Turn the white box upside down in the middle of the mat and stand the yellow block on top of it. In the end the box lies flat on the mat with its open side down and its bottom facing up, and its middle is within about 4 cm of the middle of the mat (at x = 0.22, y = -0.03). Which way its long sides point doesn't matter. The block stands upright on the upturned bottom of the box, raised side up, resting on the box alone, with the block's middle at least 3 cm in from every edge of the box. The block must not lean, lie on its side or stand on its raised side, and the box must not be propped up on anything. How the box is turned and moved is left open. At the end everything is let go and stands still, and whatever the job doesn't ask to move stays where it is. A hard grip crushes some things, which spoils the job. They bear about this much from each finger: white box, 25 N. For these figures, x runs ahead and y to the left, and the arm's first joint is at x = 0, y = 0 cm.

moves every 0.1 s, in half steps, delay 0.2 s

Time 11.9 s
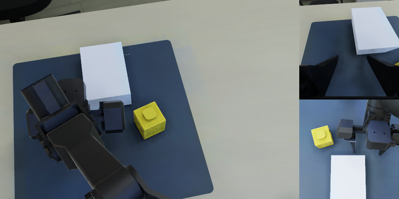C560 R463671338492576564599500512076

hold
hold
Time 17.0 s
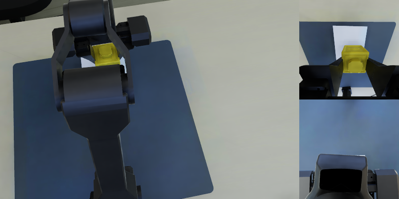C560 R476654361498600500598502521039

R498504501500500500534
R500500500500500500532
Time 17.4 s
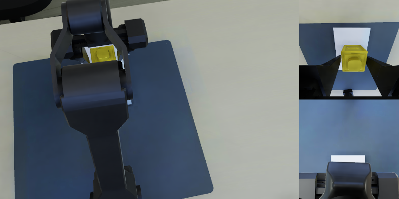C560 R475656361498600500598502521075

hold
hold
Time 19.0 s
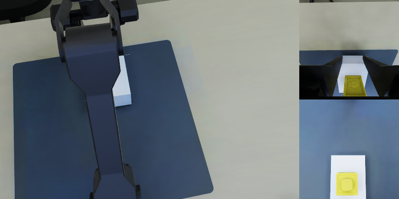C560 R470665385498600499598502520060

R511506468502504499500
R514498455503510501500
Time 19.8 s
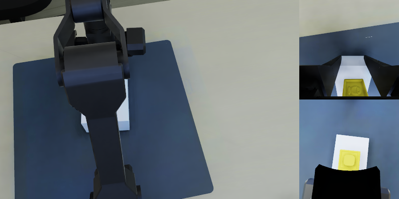C560 R475667364498600500600502505059

R507500459500512500500
R503500479
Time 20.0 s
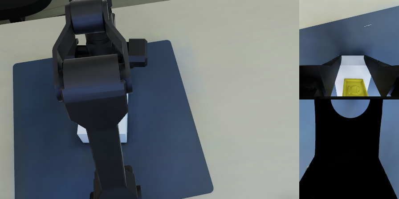C560 R476667358498600500600502500059

R501500493
hold
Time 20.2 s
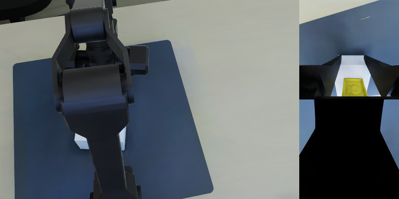C560 R476667355498600500600502497059

hold
R501482515
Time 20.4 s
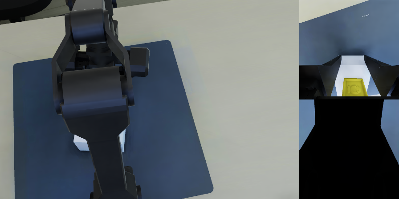C560 R476667355498600500600502497059

R503464530
R502430532502498499514
R501406526500498500514
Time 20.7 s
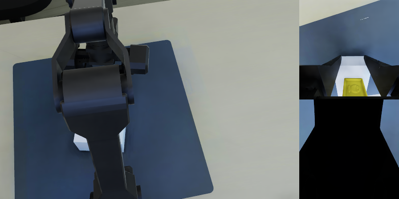C560 R476663358498600501600502497059

R502412513500500500520
R501430506500500500511
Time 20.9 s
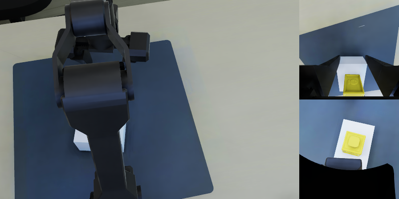C560 R476655361498600501600502497075

R499466503500500500507
R500488500
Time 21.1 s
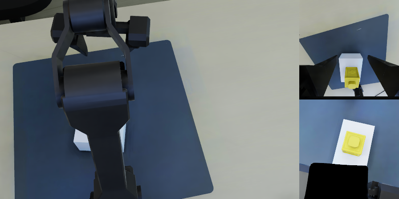C560 R476647362498600501600502497088

hold
hold
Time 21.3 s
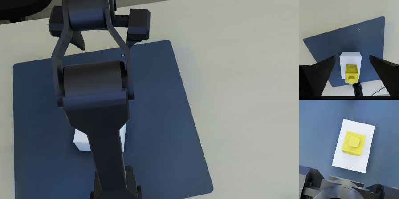C560 R476646362498600501600502497086

hold
hold
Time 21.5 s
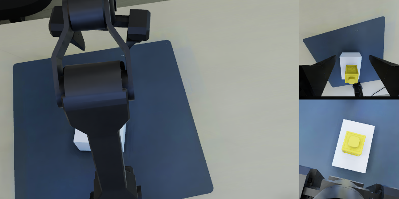C560 R476646362498600500600502497086

hold
hold
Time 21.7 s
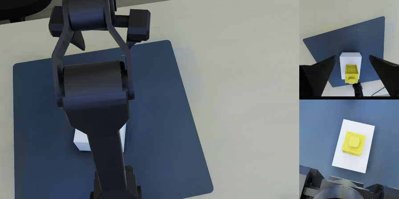C560 R476646362498600500600502497086

hold
hold
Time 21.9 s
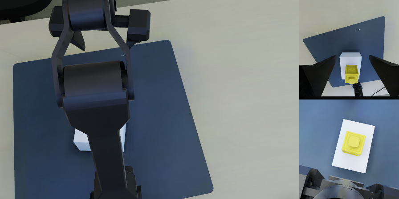C560 R476646362498600500600502497086

hold
hold
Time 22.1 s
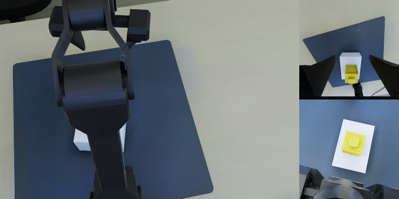C560 R476646362498600500600502497086

hold
hold
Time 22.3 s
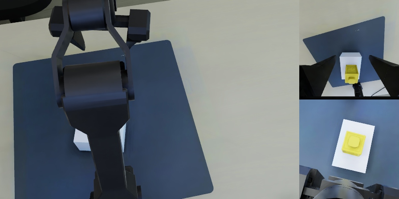C560 R476646362498600500600502497086

hold
hold
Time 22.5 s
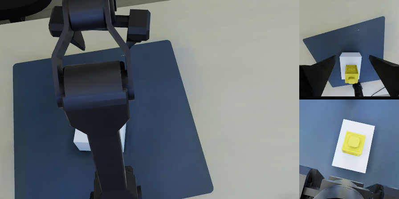C560 R476646362498600500600502497086

done
